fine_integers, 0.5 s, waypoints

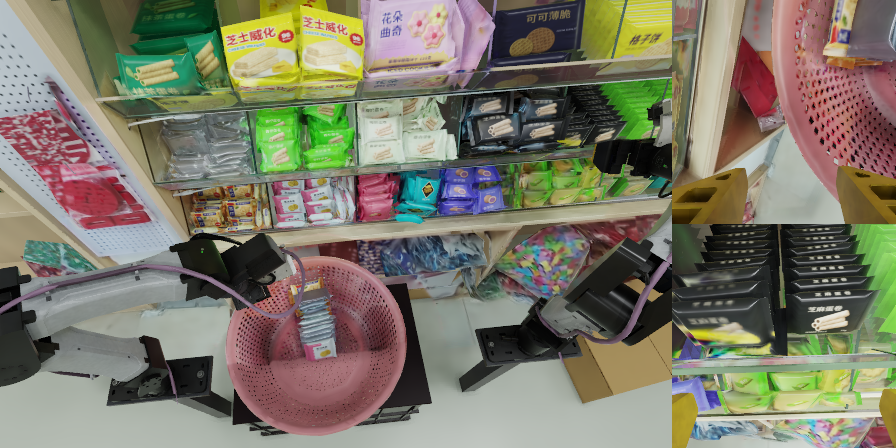R 272 -571 302, 84 -1 -55, -1 -100 -1, 94. L 163 182 112, 43 -8 -90, -86 -32 -39, 46. Camera -193 26 846, 54 -3 -84, -9 -100 -2
27225,-57131,30226,-27620,253,-14915,9440,16294,18225,11248,-23252,17023,-6036,4583

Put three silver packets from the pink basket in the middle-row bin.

27225,-57130,30227,-27619,253,-14915,9440,13977,7008,3448,-21378,19205,-5771,4468
